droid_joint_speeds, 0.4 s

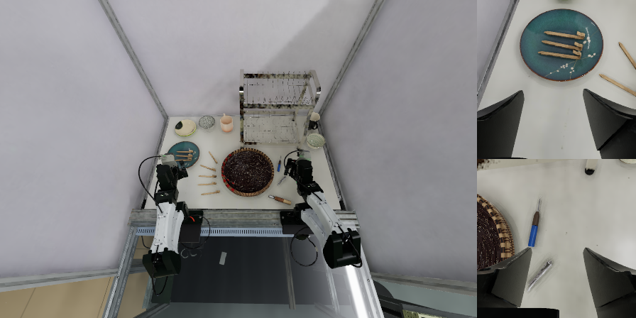R joints 9 41 17 -7 12 11, 259 -293 108, 86 -6 -50, -10 -99 -6, 72. L joints 9 25 18 -16 -4 1, 235 359 141, 89 21 -40, 22 -98 -4, 80. Camera -190 -4 979, 50 2 -87, 1 -100 -2

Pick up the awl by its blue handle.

[0.01, 0.82, 0.65, -0.52, -0.13, 0.22, 0.39, 0.30, 0.74, 0.63, -0.52, 0.61, 0.39, 0.21]
